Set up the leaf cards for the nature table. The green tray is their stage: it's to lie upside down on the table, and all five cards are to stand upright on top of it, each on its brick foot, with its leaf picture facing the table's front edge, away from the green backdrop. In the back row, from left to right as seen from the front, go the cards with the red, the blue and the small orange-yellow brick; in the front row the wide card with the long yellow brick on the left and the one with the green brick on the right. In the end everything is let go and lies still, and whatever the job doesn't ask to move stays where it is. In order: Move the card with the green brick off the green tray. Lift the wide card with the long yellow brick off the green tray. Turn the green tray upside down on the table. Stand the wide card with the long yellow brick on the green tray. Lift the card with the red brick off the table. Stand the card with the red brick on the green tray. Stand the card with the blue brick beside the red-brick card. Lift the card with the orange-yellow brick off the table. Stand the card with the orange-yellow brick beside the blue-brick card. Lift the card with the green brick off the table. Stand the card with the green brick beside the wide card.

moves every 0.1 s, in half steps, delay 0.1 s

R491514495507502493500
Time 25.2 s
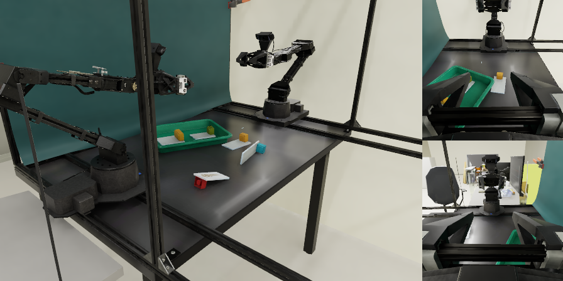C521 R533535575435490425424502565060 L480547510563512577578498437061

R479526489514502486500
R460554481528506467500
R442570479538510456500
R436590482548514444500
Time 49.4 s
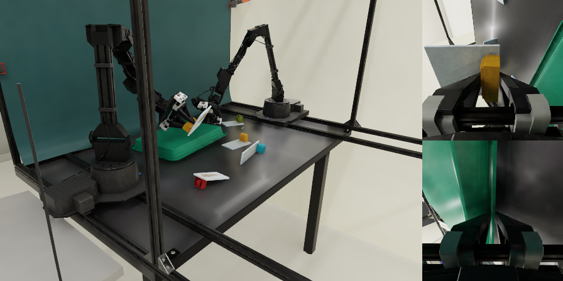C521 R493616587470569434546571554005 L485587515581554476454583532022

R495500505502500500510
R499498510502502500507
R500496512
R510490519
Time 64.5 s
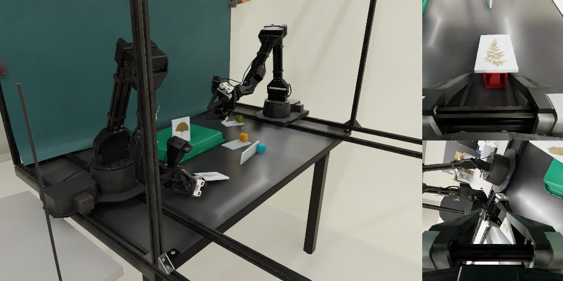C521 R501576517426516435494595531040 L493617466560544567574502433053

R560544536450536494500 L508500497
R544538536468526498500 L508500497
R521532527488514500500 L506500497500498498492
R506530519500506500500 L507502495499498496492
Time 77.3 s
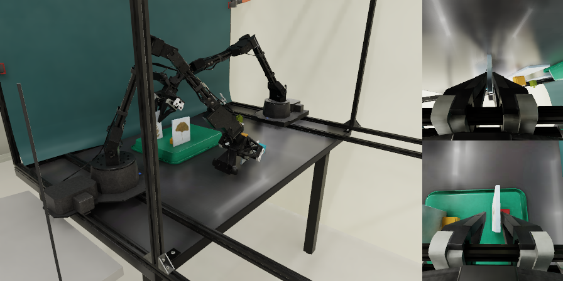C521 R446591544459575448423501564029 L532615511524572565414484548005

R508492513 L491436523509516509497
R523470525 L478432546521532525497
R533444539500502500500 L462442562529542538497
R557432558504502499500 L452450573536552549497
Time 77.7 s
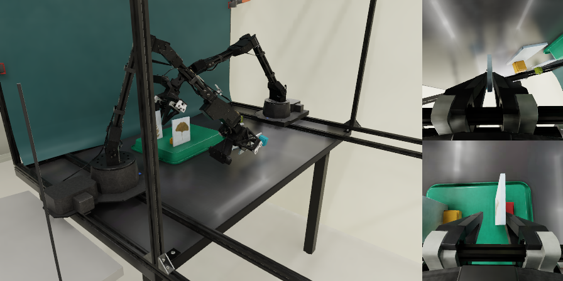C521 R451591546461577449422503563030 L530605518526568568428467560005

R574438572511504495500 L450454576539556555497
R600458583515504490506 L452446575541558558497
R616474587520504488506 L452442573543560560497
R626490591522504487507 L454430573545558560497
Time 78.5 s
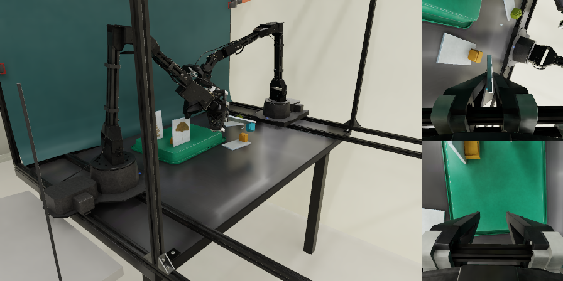C521 R490586574474592471426500568041 L513583545535552578522414547005

R640538560527506475500 L414416576533564559497
R641544536526508473506 L399430562529568554497
R639546516524510473500 L395440547528574550497
R626548474524506473505 L396456527530574550497
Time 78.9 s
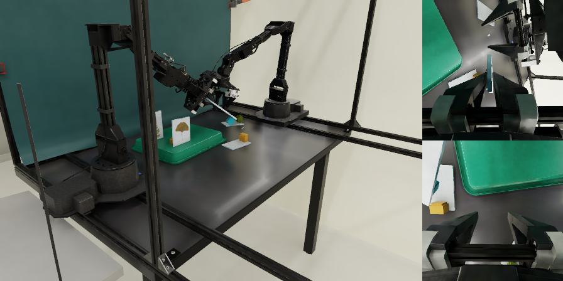C521 R515593581487598485431502573047 L496574556548555569566426513005

R610546443522504471500 L399464517532570548497
R585552418526500471505 L404478506536564553497
R559554403530498472500 L407486502539560559497
R534546420527498481500 L405494500538554563497
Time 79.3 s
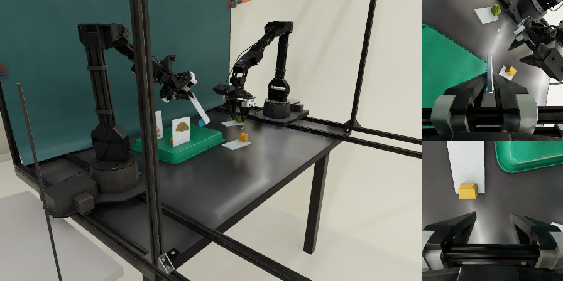C521 R531601568504600500433503574053 L477572558555560558583454469004

R521536442520498486500 L405496500538552565497
R508522471511500493500 L419506502533544557497
R500510488506500497500 L433518502526534546497
R496506498 L462520501515520526497
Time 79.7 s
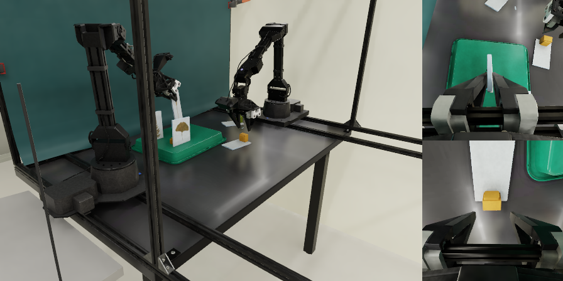C521 R534605560509599508433501574053 L462574558548568556579494439005

R498504500 L482526498506510513497
R498504500 L495522495
L500514498
L502510498
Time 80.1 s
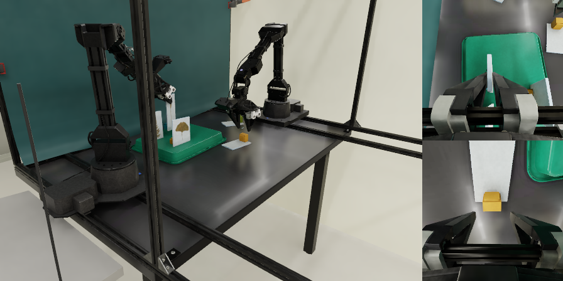C521 R534605560509599508433500574053 L459576558547569556576501435005

L502506500
L502506500
L502506498
L502504498
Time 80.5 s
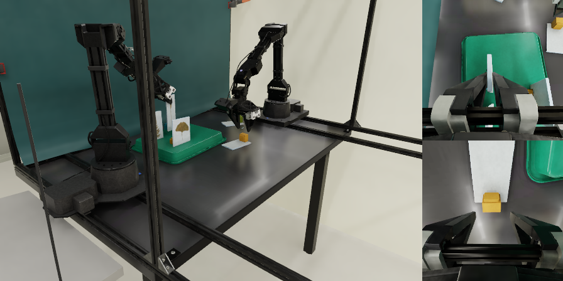C521 R533605560509599509433500574053 L459576558547569555576500435005

L500504498
hold
hold
hold
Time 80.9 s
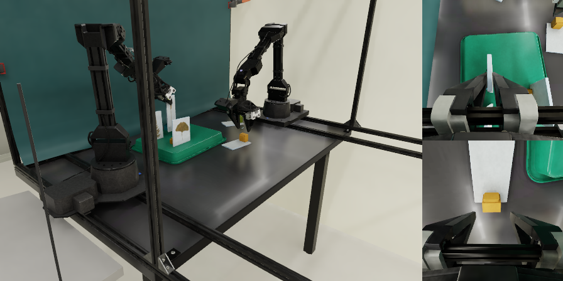C521 R533605560509599509433500574053 L459577558547569555576500435005

hold
R500508500 L500504502
R500518498498502500500 L500510500
R502534498 L500518500
R506548501496502499500 L500522500
R507552505 L500520500
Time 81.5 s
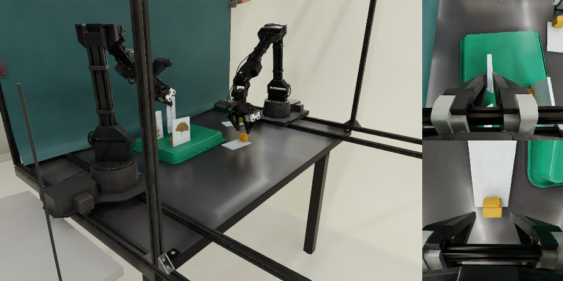C521 R533610559509599507433500574053 L459579558547569555576500435005

R507546505 L500514500
R507532507 L500506500
R507520507
R507512507
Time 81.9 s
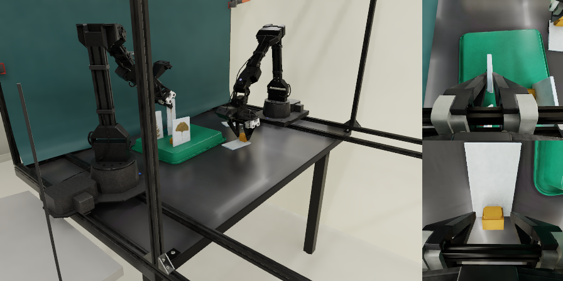C521 R533615559508599506433501575053 L459581558547569556576500435005

R507510507
R507508507502500498496 L500502498500500500514
R507506507 L500502498500500500510
R507506507502500496492 L500502498500500500524
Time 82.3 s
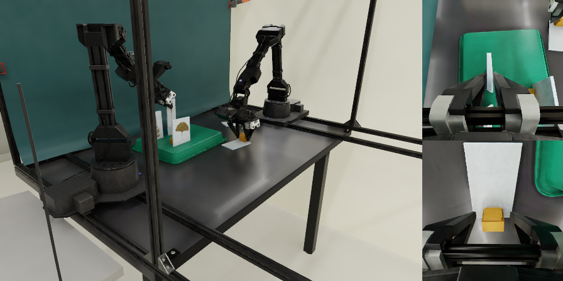C521 R533616559508599506433501575050 L459581558547569555576500435014

R505506507500500498494 L500500500500500500517
R505506507500500498491 L495492495500500500510
R501502504500500500494 L489484489
R500500502500500500460 L479466473504500502500
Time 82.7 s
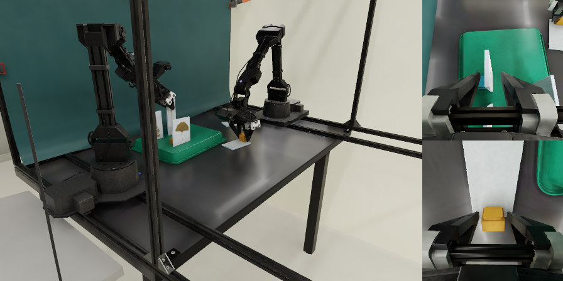C521 R534616560509599507433501575040 L459581557547569555576500435031

R500500502500500500461 L471448460507498505500
R500502500500500500471 L473438446520500521500
R500500500500500500471 L480436439532502534500
R500486498500500500471 L511444449540518551500
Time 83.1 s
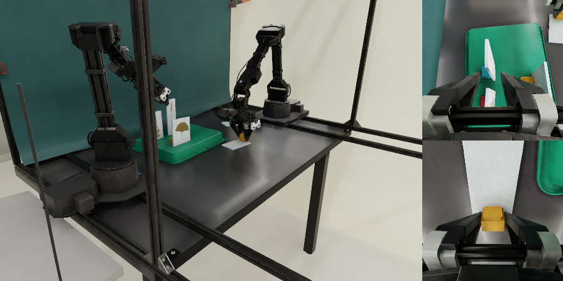C521 R534616560509599507433501575031 L453572549539568562576514436031

R498476500 L541456461543532562500
R488438500487498506490 L579478484540546564500
R472402494474494513490 L603490501541554562500
R451378504456490527490 L625510502548554548505
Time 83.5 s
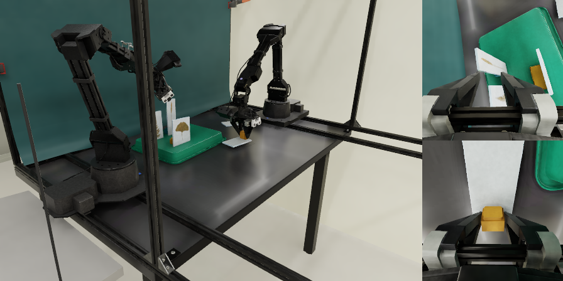C521 R533609560507600502431504572031 L463568545530565570546554429031

R438370514447488538490 L635520497556554533505
R443392517453492536490 L635528487559556524500
R458418515464496532490 L628534480558558521500
R479456505480500518490 L623538481547562528500
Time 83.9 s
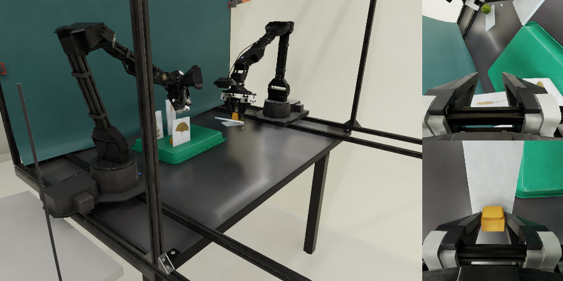C521 R524591563489596475425508566031 L485572544544547577511582444035

R490478501489500509490 L623542483536564533500
R494490499 L598536490524552531500
R496492498 L575520495517540522500
R496492498 L544506500509522509500
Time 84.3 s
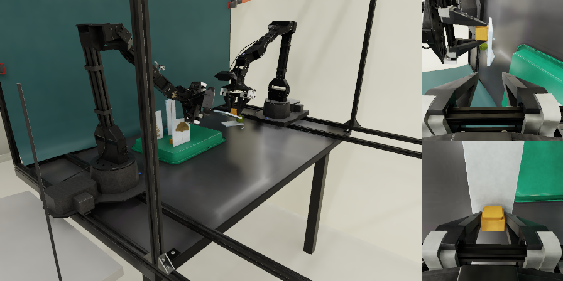C521 R524589563486595472424508565031 L501580542558546567478589459035

R496494498 L526496501504510502500
R496494499 L516490500
R496496499 L514490500
L512490500
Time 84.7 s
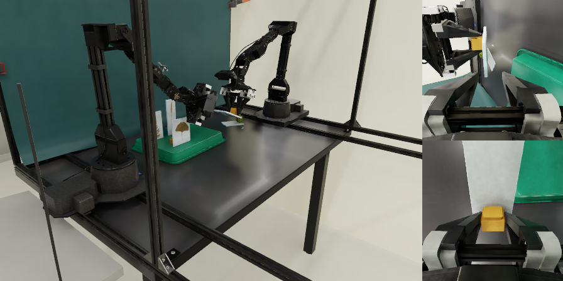C521 R524589563485595471425508565031 L503581543560546566474588461035

L512490500
L510492499
L506492501
L504496501
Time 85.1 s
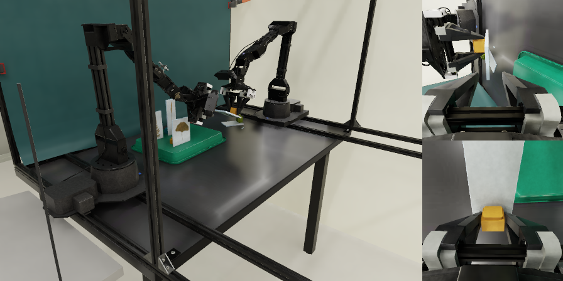C521 R523589563485595471425508565031 L504580543561545565475589461035

hold
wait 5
L507504507
L514506514502500498500
L529512526
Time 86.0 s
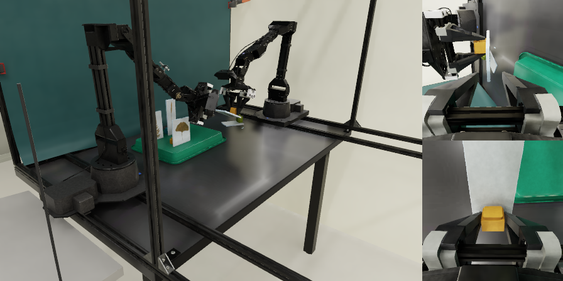C521 R523588563485594471425508565031 L505580544561545565476589461035

L540516535502502496500
L540518535
L534516533
L522510521502500498495
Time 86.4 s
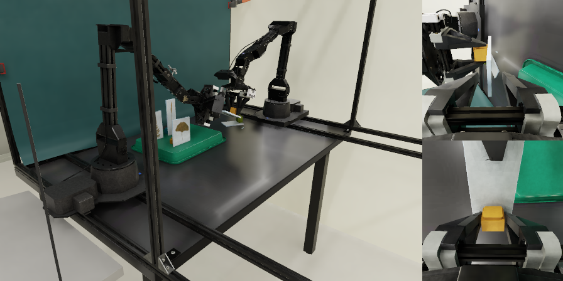C521 R523588563485594471425508565031 L512584550562544565477589462035

L513504512504500499495
L507500505502500500493
L503496504502500500495
L502498502502500500493
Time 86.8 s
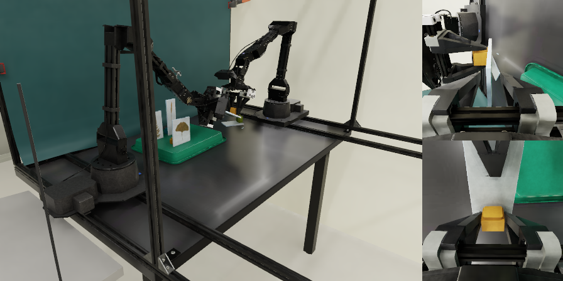C521 R523588563485594471425508565030 L513585551562543566478590463027

L502498500502502500495
L502498500502502500493
L502498500500500500495
L500498502500500500492
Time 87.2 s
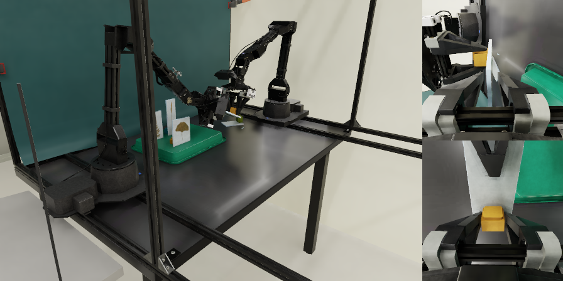C521 R523588563485594471425508565030 L514585551562543566477590463019

L500500500500500500494
L500500500500500500485
L500500500500500500487
hold
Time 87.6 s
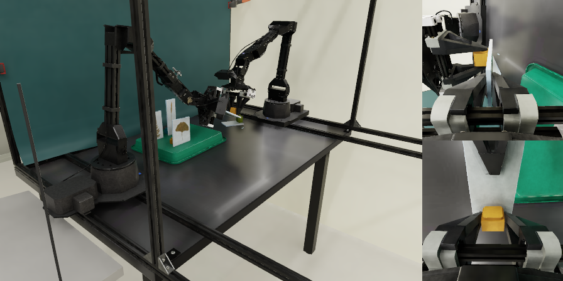C521 R523588563485594471425508565030 L514585551562543566477590463005

hold
R500498500500500500514
R500498500502500500510
R502500502502500498516
R500500502500500500508
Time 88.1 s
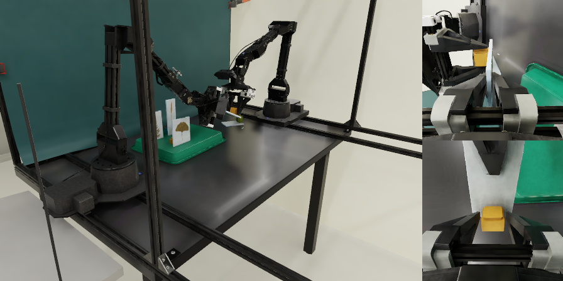C521 R523588563485595471425508565042 L514585551562543566477590463005

R501492504500500500505
R503484504
R508464519500502500500
R510448530
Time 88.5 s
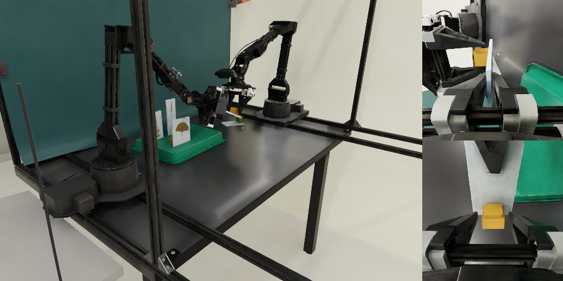C521 R524586564486595471424508565047 L514585551562543566477590463005

R512454562500512500500 L496506514490492503497
R515470591500520500500 L492510527481486506497
R521508620502530496500 L475514551460466511497
R525538636505534495500 L459514569448450516497
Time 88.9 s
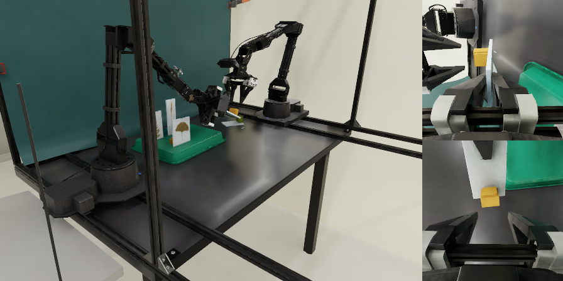C521 R526579577482594471431509572047 L513586555555552566479585451005

R522566642509536491505 L440504575437434516497
R518580641514536488505 L424494573436426514497
R519588639523534479500 L413480564438420508497
R521588638528534471500 L409474553439418504497
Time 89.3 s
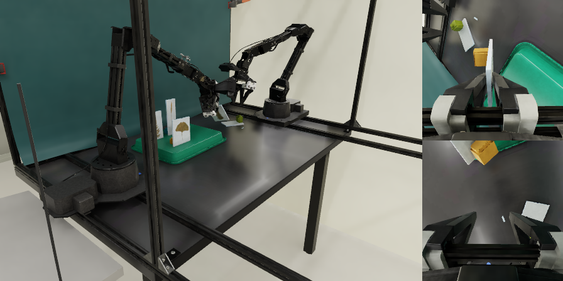C521 R529589601481597482449506586051 L503586567523579557503558418005

R522586630531528462500 L406470540437420500497
R525586622532524452500 L407470531436420496497
R525568592526514455500 L402478526437422492497
R522552565517508462500 L398484521437424490497
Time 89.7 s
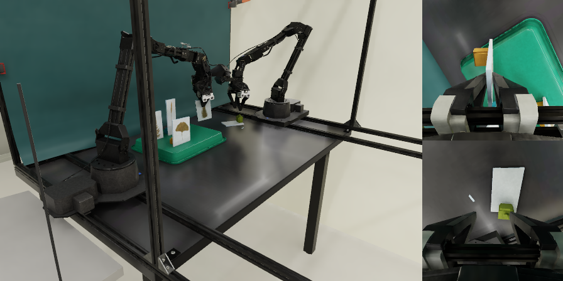C521 R531601622502600500464501593051 L488582572503596528547524415005

R514528534509504477500 L407504520446434493497
R508516515504502486500 L415522517454444496497
R507510507501500492500 L448526512472466496497
R508508503 L469524506486482498497
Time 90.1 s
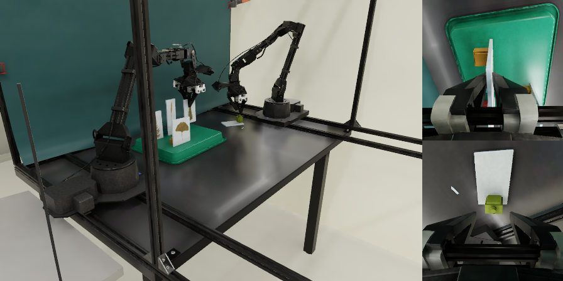C521 R532604625510599503465501594051 L474586576501600500575499434005

R506506503 L488510502496494499497
R508508503 L494496501
R504504502 L494490499
R502502502 L494490499
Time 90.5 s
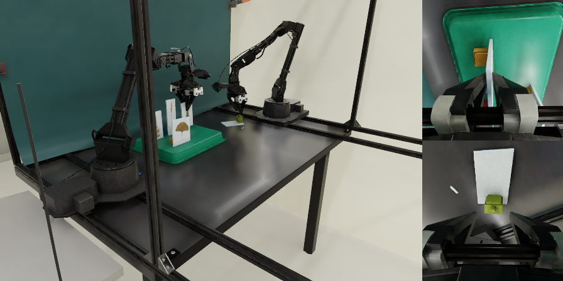C521 R533605625512599503465501594051 L474589576501600498577498436005

R504502501 L494488501
L494488499
L494490499
L494490501
L494490501
L496490501
L498490502
L498490502
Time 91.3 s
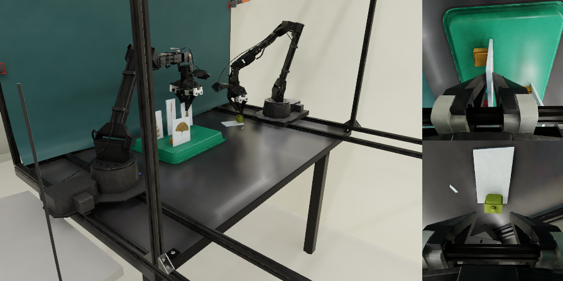C521 R533605626512599503465501594051 L473588576501600498577498436005

L500494500
hold
hold
hold
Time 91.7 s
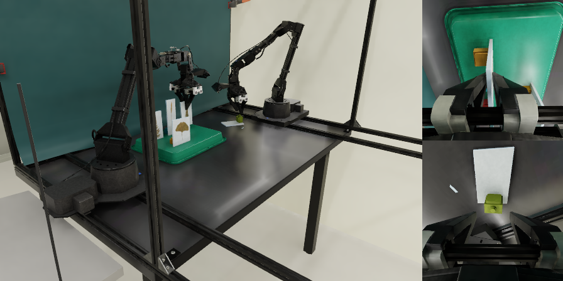C521 R533605626512599503465501594051 L473587576501600498577498436005

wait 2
R500510500 L500504502
R502520502 L500510502502502500497
R504538502502502500500 L502518500
R507550505 L500528498500502502497
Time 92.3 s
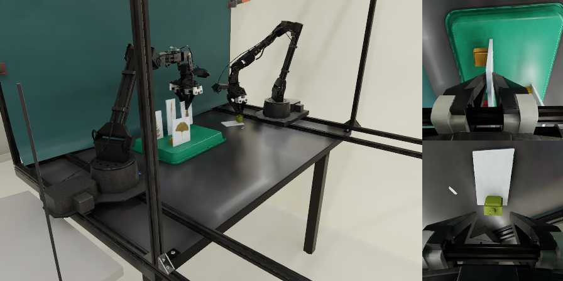C521 R533608626512599504465501594051 L473588576502600500577499436005

R510550503 L500526498
R510544503 L501522496
R510530503 L503520494
R508518503 L503520492
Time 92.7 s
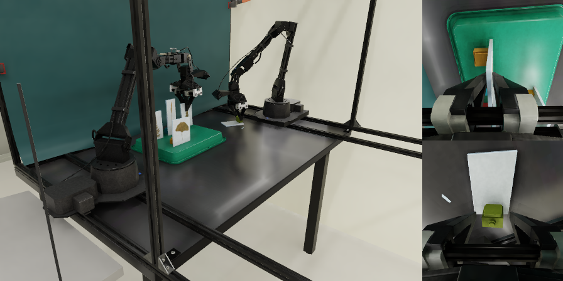C521 R533615626512599504466500594051 L473589577501600501576500436005

R506510503 L503518492
R506508503 L503516494
R508506503 L503516494496502501514
R506504503 L503516494496502501510
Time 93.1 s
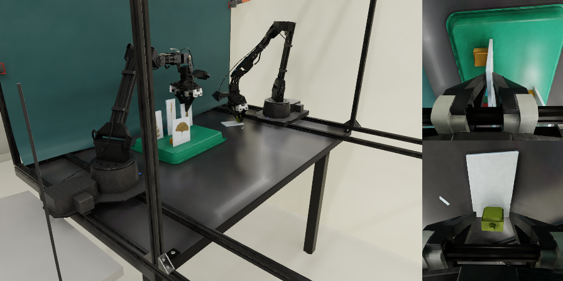C521 R533616626512599504466500594051 L473590577501600501576500435007

R508504503500502500492 L503514494498502502524
R508504503500502500492 L501514494498502502517
R504504501500502500490 L502500496498500502510
R500502500500500500494 L502486498
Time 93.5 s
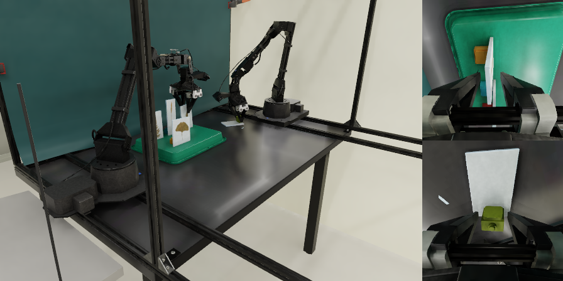C521 R534616626512599504466500594042 L473591576500600500576500435031

R500502500500500500460 L508456497502502500500
R500502500500500500461 L514432500508504501500
R502502500500500500470 L539412491523514507500
R502502500500500500471 L563394480537524511500
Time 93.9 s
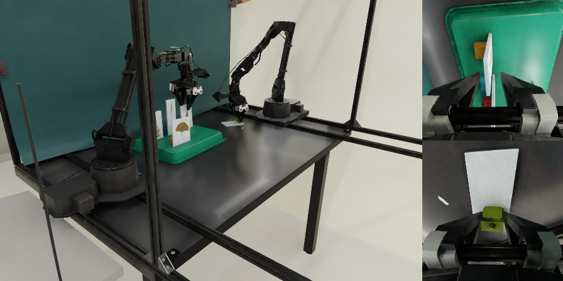C521 R534616626512599504466500594031 L474584575498600502575503433031

R502488500500500500471 L600398462557536513500
R500476498 L619412449567544515500
R494450481492490497490 L629424438574546505505
R483430460483480494490 L628430432575548497505
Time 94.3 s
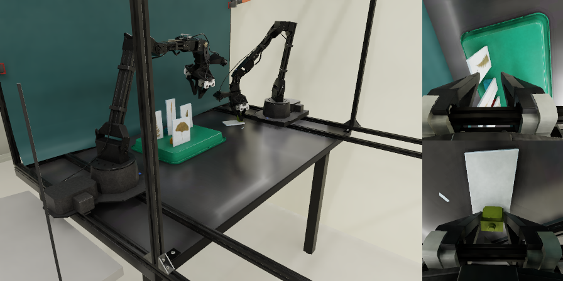C521 R535614626514599503465502594031 L493570568495592538555535424033

R468416419465460491490 L612436428572548489505
R460412384449446489490 L601440422567550482500
R459408362437436492490 L575456435548542484500
R460406354432432495490 L551472448532532486500
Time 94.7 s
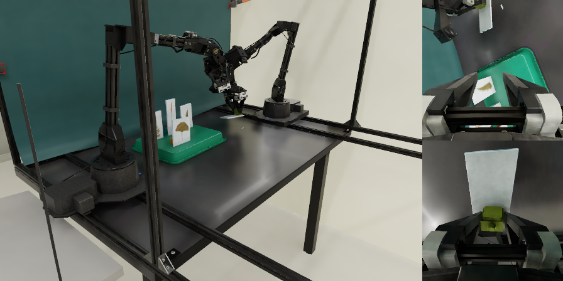C521 R530600610523596482440528575031 L511560555518570569537560429037

R462402352427432503490 L524488473515516492500
R466396353427434507490 L509494491506506497500
R469394363428438513490
R474392372427442517490
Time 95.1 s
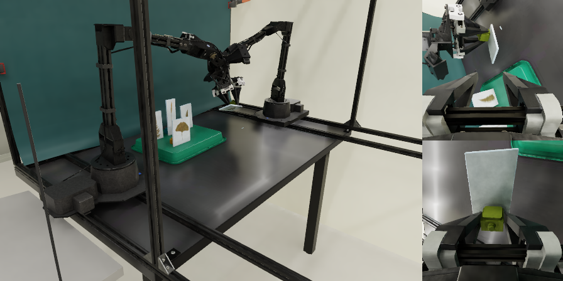C521 R524585586534583455417549528031 L514558552524565572534564431037

R480410403442456515490
R487428428456470513490
R493454459475484509490 L504500499
R495472477487492506490
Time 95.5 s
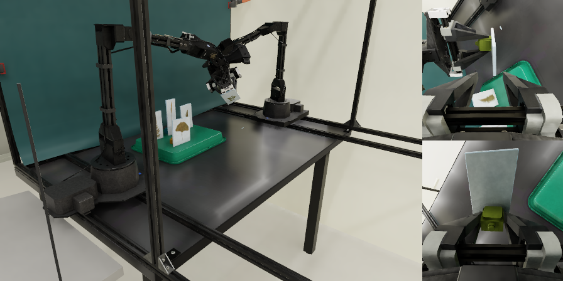C521 R521574574539571442412547498031 L514558552524565572534564431037

R498480488494496503490
R497484490496496503490
R499484490496496503490
R499484490496498503490
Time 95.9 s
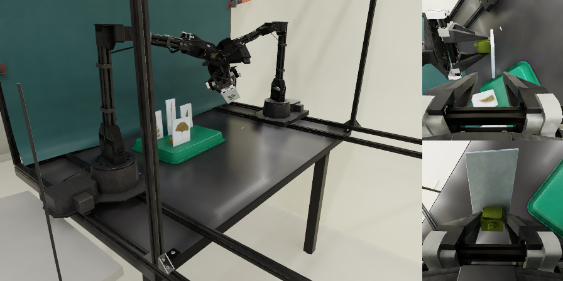C521 R521573573539571441411546497031 L514558552524565572534564431037

R499488492
R499490494
R500494498
R500496500
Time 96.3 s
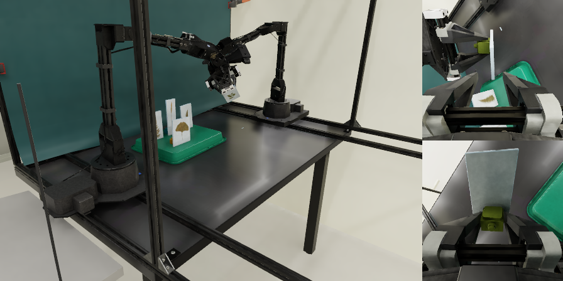C521 R521572572539570440411546495031 L514558552525565572534564431037

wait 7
L505506507
L510510513500500498500
L521522525501500496500
L526528536
